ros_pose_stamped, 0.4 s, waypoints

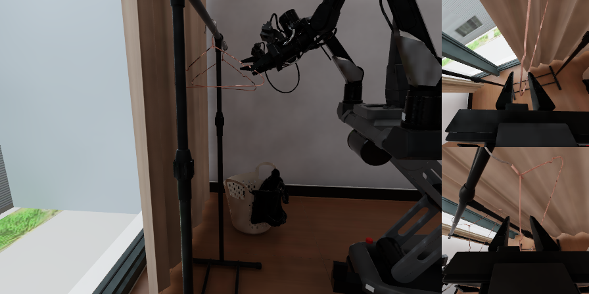R 531 -296 437, 93 35 -12, 17 -70 -69, 39. L 432 180 394, 86 7 -51, -14 -92 -36, 28. Camera 360 1087 361, 20 -95 -24, -98 -20 -1
right_pose: {position: {x: 0.5314, y: -0.2955, z: 0.4369}, orientation: {x: -0.733, y: 0.152, z: -0.559, w: 0.355}}
right_gripper: {position: 0.0389}
left_pose: {position: {x: 0.4320, y: 0.1801, z: 0.3940}, orientation: {x: -0.856, y: 0.152, z: -0.477, w: 0.127}}
left_gripper: {position: 0.0276}

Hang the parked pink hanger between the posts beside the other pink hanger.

right_pose: {position: {x: 0.5393, y: -0.2927, z: 0.4364}, orientation: {x: -0.734, y: 0.150, z: -0.560, w: 0.353}}
right_gripper: {position: 0.0385}
left_pose: {position: {x: 0.4249, y: 0.1793, z: 0.3977}, orientation: {x: -0.855, y: 0.151, z: -0.479, w: 0.127}}
